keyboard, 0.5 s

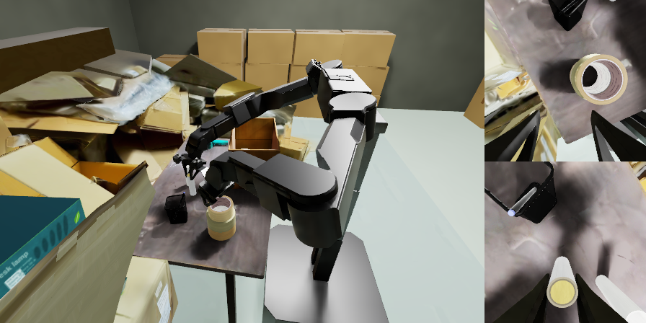R -233 670 862, -26 92 -30, -75 0 66, 28. L -97 552 591, -27 94 20, 60 0 80, 55. Camera 793, 0 56 83, 100 0 0

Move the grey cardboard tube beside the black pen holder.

R> f12 x10
